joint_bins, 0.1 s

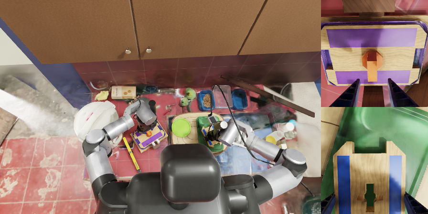R joints -32 -70 47 -116 -53 64 -54, 342 -271 108, 29 9 -95, 31 -95 0, 88. L joints -65 38 -63 -80 69 82 5, 390 110 102, 0 0 -100, 50 -87 0, 39. Camera 8 49 1307, 41 -2 -91, -5 -100 -1

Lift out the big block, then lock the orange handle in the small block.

126 129 129 122 128 134 129 114 128 128 128 128 128 128 128 98
